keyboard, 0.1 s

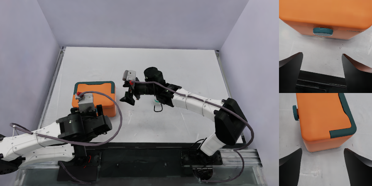R -58 723 449, -93 32 18, 15 -13 98, 70. L -199 753 335, -14 55 83, 99 0 16, 70. Camera 940, 3 85 52, 100 -3 0

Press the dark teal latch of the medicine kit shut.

esc
